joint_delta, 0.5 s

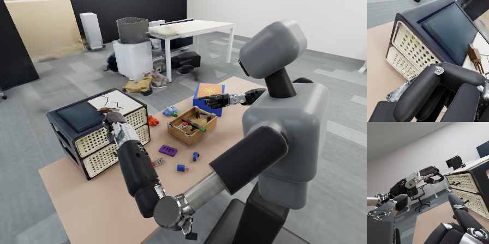R joints -41 -56 41 -123 -84 -1 -25, 331 -59 249, 30 92 26, 89 -17 -43, 59, tips 23 4 163, 10 75 151, -2 34 79, -16 33 80, -26 24 71. L joints -42 62 -14 -92 -63 -9 -16, 502 337 223, 81 10 -58, 45 -73 51, 0, tips -24 38 155, -10 47 144, 2 34 81, 17 33 81, 27 23 72. Camera -56 613 679, 49 -64 -59, -80 -61 0

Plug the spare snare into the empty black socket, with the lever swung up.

R500500500500500500500505t500501500i500499500 L473454415581757534406500t500500500i500500500m500500500
